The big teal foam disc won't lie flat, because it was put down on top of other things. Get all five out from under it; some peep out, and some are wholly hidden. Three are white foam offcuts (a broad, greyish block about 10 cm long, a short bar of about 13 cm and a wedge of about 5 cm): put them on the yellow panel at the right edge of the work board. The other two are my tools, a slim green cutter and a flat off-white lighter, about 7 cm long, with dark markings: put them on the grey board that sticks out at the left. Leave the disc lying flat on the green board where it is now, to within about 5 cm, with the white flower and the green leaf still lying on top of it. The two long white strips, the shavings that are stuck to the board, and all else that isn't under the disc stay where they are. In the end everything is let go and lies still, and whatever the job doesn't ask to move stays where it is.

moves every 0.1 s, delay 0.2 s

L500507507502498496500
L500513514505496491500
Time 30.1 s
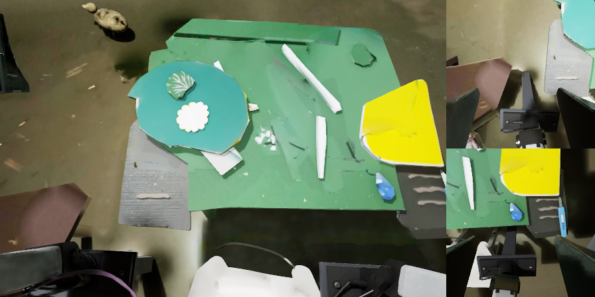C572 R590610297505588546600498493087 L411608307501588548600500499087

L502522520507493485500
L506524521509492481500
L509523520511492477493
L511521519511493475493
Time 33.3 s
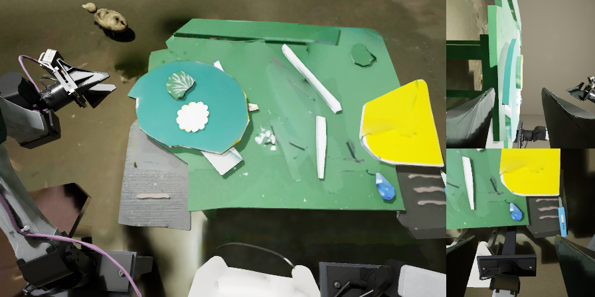C572 R590610297505588546600498493087 L425676349580505560505400501052

L509507499498506497500
L508505499499506498500
L507503499500505499500
L506501499501504500500
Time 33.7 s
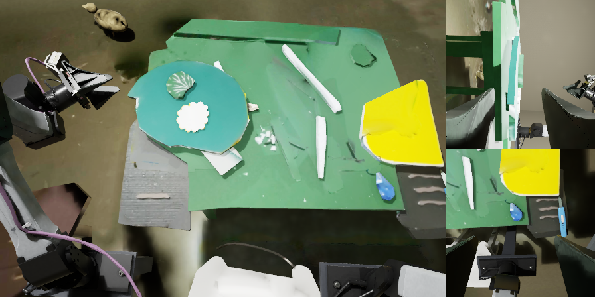C572 R590610297505588546600498493087 L426678349581504558501400504052

L505501500501504500500
L505501499501504500500
L505501499501503500500
L506502499501503500500
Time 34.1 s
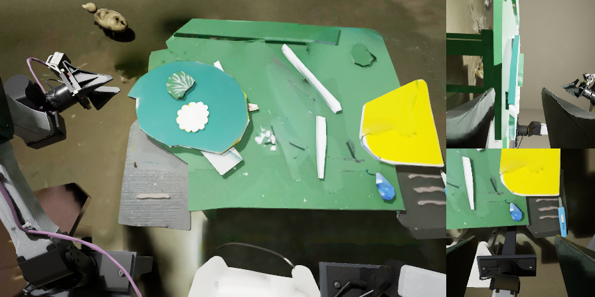C572 R590610297505588546600498493087 L426678349582503557501400504052

L505502499501503500500
L505503499500503500500
L506503499500503500500
L506503499501503500500
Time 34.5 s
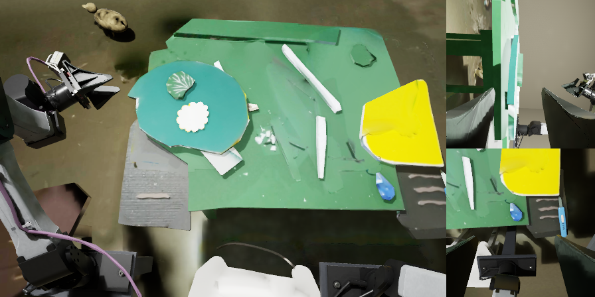C572 R590610297505588546600498493087 L426678349582503557501400504052

L506503499501503500500
L505503499500503500500
L505503499500503500500
L505502499500503500500
L505502499501503500500
L505502499501503500500
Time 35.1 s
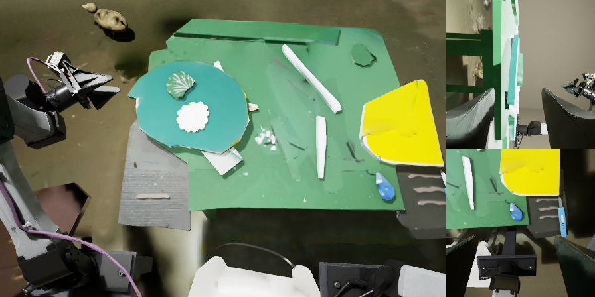C572 R590610297505588546600498493087 L426678349582503557501400504052

L505502499501503500500
L505503499500503500500
L505503499500503500500
L505503499501503500500
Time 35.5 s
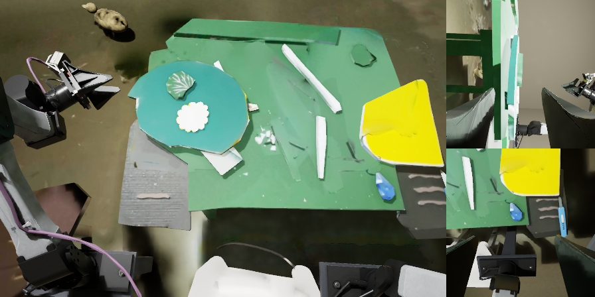C572 R590610297505588546600498493087 L426678349582503557501400504052

L506503499501503500500
L505503499500503500500
L505502499500503500500
L505502499500503500500
L505502500501503501500
L505502500501503501500
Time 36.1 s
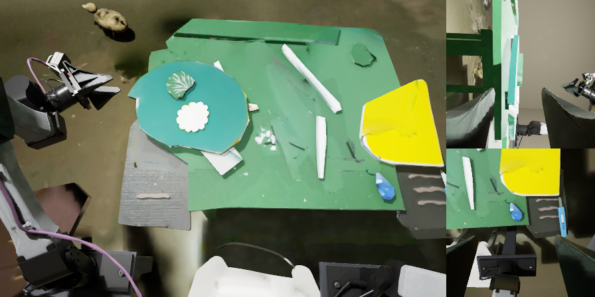C572 R590610297505588546600498493087 L426678349582503557501400504052

L505501500502503501500
L505500500502503501500
L505500500502503501500
L517503496502506501500
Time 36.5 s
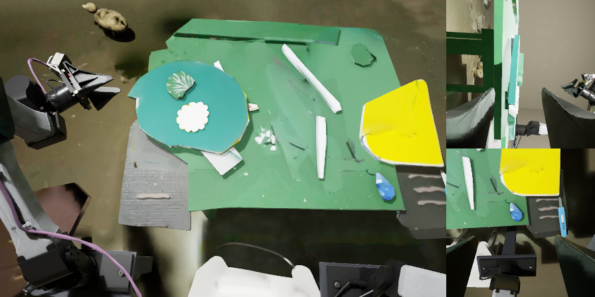C572 R590610297505588546600498493087 L426679349582503557500400505052

L527505494503509501500
L533507492502510501500
L530508491501509500500
L520508492500506500500
L516507492500505499492
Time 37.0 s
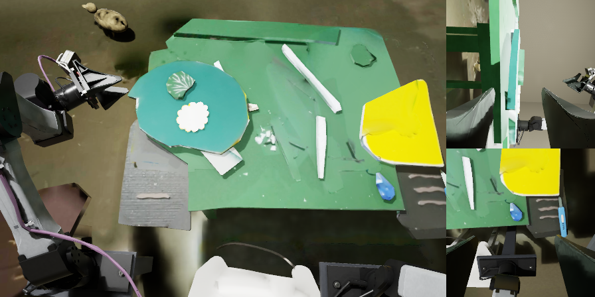C572 R590610297505588546600498493087 L434679348586503552501400503052

L516507491499505499492
L517507491497505499500
L516507491497505499500
L515506492498505499500
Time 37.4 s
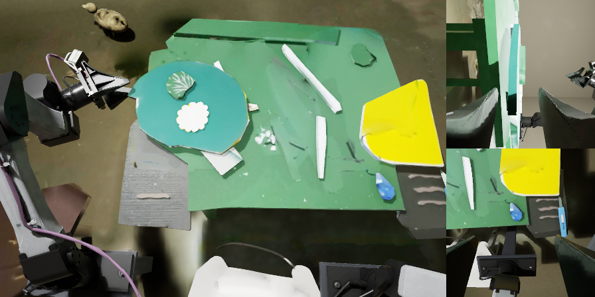C572 R590610297505588546600498493087 L437679347587502549501400501045

L511506493498504499500
L512506492498504499500
L513507492498504500500
L512506492498504500500
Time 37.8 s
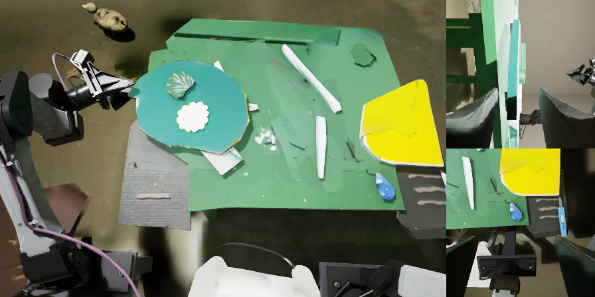C572 R590610297505588546600498493087 L440679346588501547501400501045

L510506493499503500469
L507505494500502500469
L506505495500502500483
L506506495
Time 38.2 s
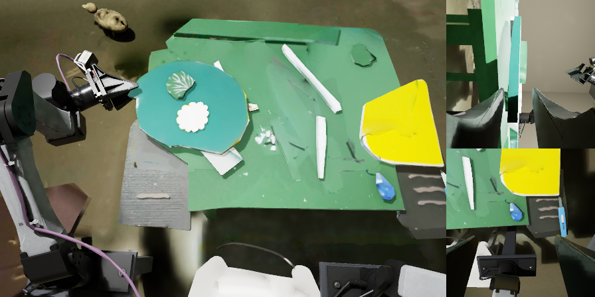C572 R590610297505588546600498493087 L441679346589502546501400502015

L506506495
L506506495
L506506495498502500485
L506506495498502500485
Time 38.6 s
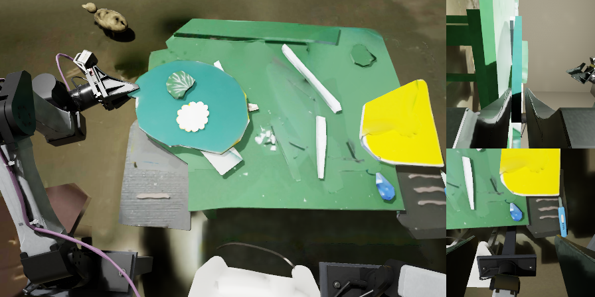C572 R590610297505588546600498493087 L441679346589501546501400501015

L506505495499502500491
L506505495499502500491
L506505495499502500491
L506505495
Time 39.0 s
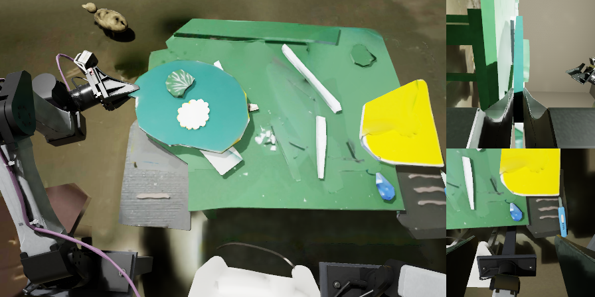C572 R590610297505588546600498493087 L441680346589502546501400502009

L506505495
L506505495
L506505495
L505504496
L503504497
L501503498
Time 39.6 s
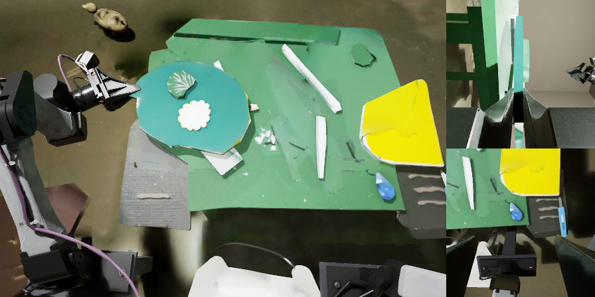C572 R590610297505588546600498493087 L442680345589502545501400503009

L501503498
L501502498
L501502498
L501502498
L501502498
L500502498
L500502498
L501502498
L501502498
L501501498
L500501499
L500501499
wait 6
R489506500500498500500 L500490499
R478513500500495500500 L500479499
R469517500500494500500 L494467501501499500491
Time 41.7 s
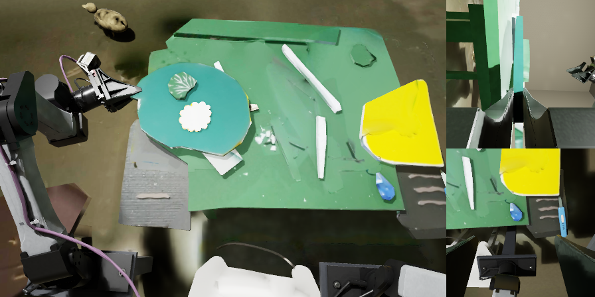C572 R590610297504589546600498494087 L443681345589502545501400504009

R466516498501494500500 L488457503504498501491
R465515497501495500500 L473459510506495502491
R465516497501495499500 L462468514507492502491
R465517497501496499500 L452478515507490502491
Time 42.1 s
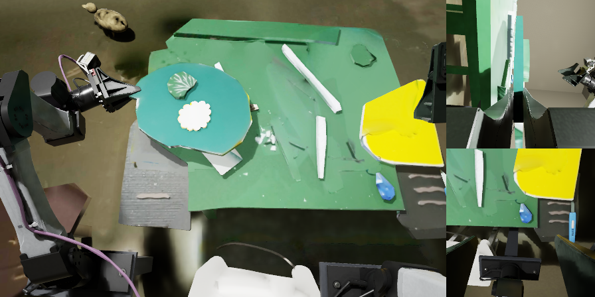C572 R578618298499590544600499505087 L442675344590503544500400509009

R466517497501496499500 L451482517506490502491
R467517498501496500500 L452482518506491502491
R468516498501496500500 L453484518506491502491
R467517498501496500500 L453487517505491502491
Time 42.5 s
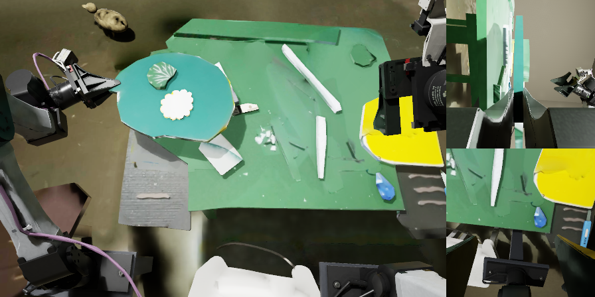C572 R566625298496590543599498515087 L428673347585503553499400507009

R466517498501496500500 L453491516503491502491
R467517498501496500500 L452494515502491501491
R467518499501496500500 L452495515503490502491
R467520500500496500500 L452495514503490502491
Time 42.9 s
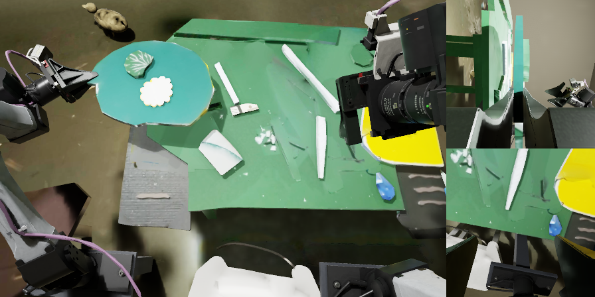C572 R554632297492590542597498523087 L414672351580503561499400506009

R466522500499496499500 L452495514503490502491
R466524500498496499500 L451494515503490502491
R466524500499495499500 L450494515502490502491
R467524500499495499500 L451494515502490502491
